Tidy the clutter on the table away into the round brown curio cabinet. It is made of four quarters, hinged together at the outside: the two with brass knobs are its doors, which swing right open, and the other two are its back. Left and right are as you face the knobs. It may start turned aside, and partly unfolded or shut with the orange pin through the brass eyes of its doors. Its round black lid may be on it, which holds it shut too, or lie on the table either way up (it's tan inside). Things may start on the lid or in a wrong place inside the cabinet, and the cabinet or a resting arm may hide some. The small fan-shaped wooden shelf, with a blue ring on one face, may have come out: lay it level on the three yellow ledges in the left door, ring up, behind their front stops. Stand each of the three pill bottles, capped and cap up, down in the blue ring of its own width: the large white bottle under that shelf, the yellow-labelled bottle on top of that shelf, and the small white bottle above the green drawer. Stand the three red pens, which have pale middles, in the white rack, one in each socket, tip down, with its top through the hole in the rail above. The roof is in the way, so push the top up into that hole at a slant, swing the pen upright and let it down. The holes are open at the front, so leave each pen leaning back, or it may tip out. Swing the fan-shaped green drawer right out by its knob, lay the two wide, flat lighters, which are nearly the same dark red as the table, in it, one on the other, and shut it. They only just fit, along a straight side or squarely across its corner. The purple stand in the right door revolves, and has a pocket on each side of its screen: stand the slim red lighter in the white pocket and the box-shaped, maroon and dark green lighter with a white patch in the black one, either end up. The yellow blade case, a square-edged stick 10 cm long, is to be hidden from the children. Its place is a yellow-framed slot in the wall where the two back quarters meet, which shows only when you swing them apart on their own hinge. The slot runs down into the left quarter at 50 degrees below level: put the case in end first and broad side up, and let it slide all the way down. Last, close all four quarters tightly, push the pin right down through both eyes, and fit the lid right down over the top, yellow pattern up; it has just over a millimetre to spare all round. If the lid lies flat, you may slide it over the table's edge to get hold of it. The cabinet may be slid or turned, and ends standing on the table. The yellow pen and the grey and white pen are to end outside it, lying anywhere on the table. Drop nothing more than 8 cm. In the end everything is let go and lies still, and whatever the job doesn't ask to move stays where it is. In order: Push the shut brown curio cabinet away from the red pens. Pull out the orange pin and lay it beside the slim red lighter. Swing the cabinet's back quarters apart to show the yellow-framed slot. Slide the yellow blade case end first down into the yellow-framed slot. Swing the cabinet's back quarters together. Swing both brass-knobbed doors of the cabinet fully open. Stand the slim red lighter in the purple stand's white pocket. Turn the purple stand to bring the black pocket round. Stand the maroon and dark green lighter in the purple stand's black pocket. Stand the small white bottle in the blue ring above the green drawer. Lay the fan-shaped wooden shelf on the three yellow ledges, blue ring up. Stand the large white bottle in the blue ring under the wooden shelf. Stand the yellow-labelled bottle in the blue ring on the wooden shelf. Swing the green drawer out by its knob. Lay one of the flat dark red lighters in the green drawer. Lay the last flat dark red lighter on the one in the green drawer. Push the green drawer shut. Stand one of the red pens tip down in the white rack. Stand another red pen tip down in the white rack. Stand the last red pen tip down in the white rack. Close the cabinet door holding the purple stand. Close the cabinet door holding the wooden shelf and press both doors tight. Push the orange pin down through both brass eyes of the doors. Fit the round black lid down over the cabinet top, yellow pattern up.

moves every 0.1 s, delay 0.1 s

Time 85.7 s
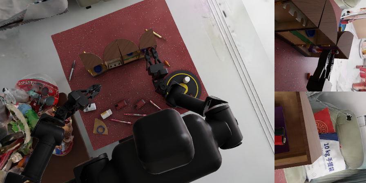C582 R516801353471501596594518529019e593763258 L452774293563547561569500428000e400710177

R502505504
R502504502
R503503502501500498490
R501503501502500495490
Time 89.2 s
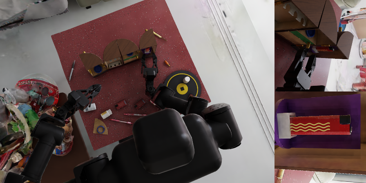C582 R517824353497515599600500503043e572765259 L452774293563547561569500428000e400710177

R497499496500491500470
R500501492500490499476
R497501492500490500491
R492501494500490500500
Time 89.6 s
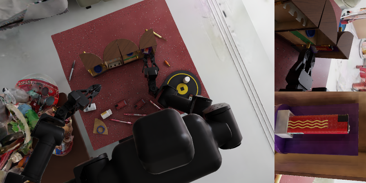C582 R515823352485514598599499515015e577764260 L452774293563547561569500428000e400710177

R492501495499491500500e514497508
R491501496499491500500e511497509
R489498498501491500500
R491499500501493500500
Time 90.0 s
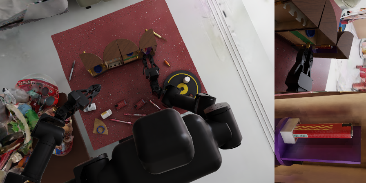C582 R512824350473515595596499527014e582764262 L452774293563547561569500428000e400710177

R493500501500495500500
R498500502
hold
R506500491500501500530
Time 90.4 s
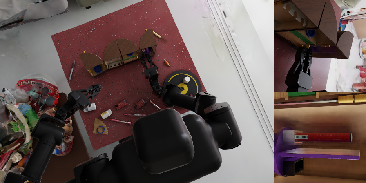C582 R510824351468515594595500533014e583763262 L452774293563547561569500428000e400710177

R511500481500504500530
R514502485500510499524
R512502496500515500509
R511500503500517500500
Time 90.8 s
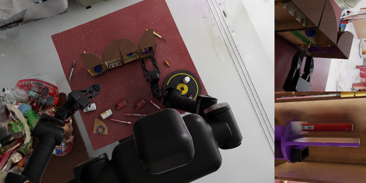C582 R514824346478514597598499522042e583764260 L452774293563547561569500428000e400710177

R513500505500517500500
R506500512500510500500
R498500517500503500500
R498499518
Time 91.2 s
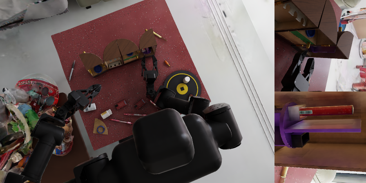C582 R517824349496515599600499505043e574765259 L452774293563547561569500428000e400710177

R497499515
R498499505500496500470e504498510
R499499497500492500470e519498508
R497499493501490500476
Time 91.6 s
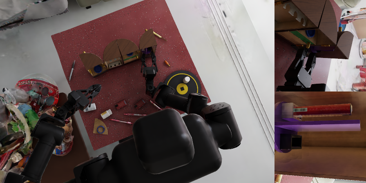C582 R516824353493515599600499507030e573764262 L452774293563547561569500428000e400710177

R494500493500490500491
R493501494500490500500
R493501496500490500500
R491501496500491500500
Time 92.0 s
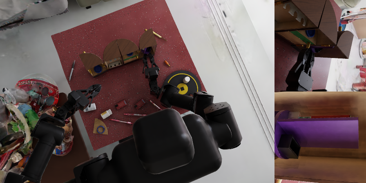C582 R513823351479514597598499521014e580763264 L452774293563547561569500428000e400710177

R492501497500492500500
R492501498499493500500
R493500500500495500500
R496499501
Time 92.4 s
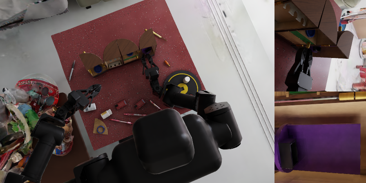C582 R510824350469515594595499531014e583763265 L452774293563547561569500428000e400710177

hold
R502499493
R504499487
R505502486
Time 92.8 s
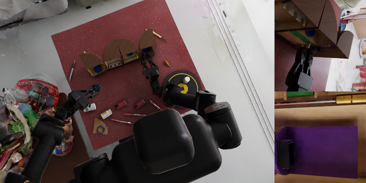C582 R510823349468514594595499532014e583763265 L452774293563547561569500428000e400710177

R504502488499501500500
R504500490500502500500
R502501490500502500500
R502502490500503500500
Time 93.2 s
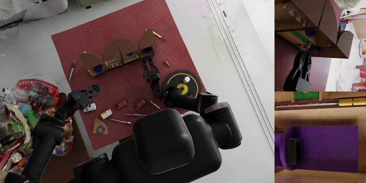C582 R512823346470514594595499530014e585763263 L452774293563547561569500428000e400710177

R501501490
R502501491499502500500e501500500
R502501493
R499499497
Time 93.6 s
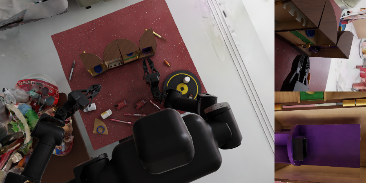C582 R513824342474515595596500527014e585763262 L452774293563547561569500428000e400710177

hold
hold
hold
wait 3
R512500491493503500530
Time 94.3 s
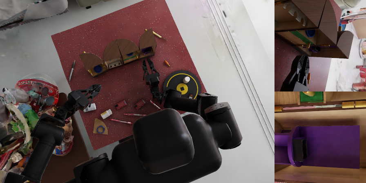C582 R513823342473515595596500527014e588763262 L452774293563547561569500428000e400710177

R523499482485505501530
R527498474482505502523
R525496474482505502509
R526496475482506502500
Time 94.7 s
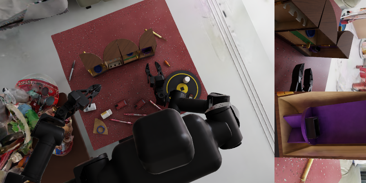C582 R522824335480534592598504519042e601759262 L452774293563547561569500428000e400710177

R527495476482506502500
R526496476482506502500
R527496477482506502500e531482494
R526496476482505502500e529481494
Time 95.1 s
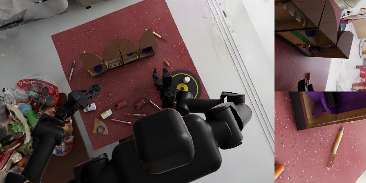C582 R534823326488557581599509509043e615752262 L452774293563547561569500428000e400710177

R528496477482506502500
R528496478483506502500
R527496478483506502500
R528496477482506501500
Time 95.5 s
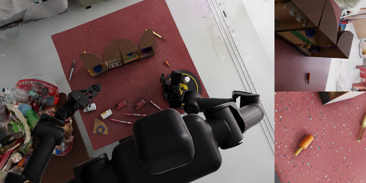C582 R545823316492576564599512497044e626743262 L452774293563547561569500428000e400710177

R527495478483506501500
R527496478483505502500
R528496477482506502500
R529495479483506501500
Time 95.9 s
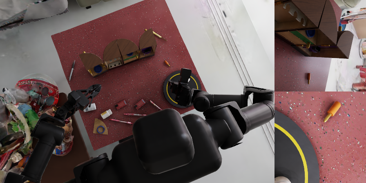C582 R557822306496590542598511485044e635731265 L452774293563547561569500428000e400710177

R527495479483506501500
R528496479483506501500
R527496480483505501500
R517497489491503501500
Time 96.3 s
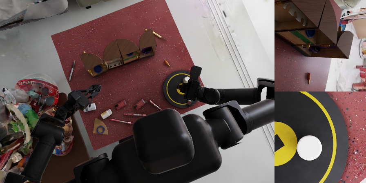C582 R569821296497598517596507474044e641717270 L452774293563547561569500428000e400710177

R514497491493503501500
R516499485489504501500
R518498489489503500500
R511499495495502500500
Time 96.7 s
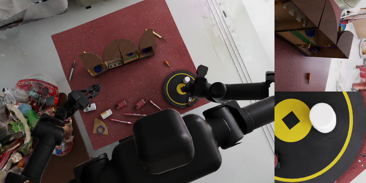C582 R575820291496600502595504469044e643706274 L452774293563547561569500428000e400710177

R509499497496502500500
R508499493494502500500
R509499495495502500500
R507500498497501501500
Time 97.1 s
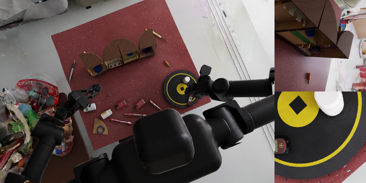C582 R579819288497600494594501466044e643701276 L452774293563547561569500428000e400710177

R507500498497501500500
R507500497497502500500
R506499497497502500500
R507500497496501500500
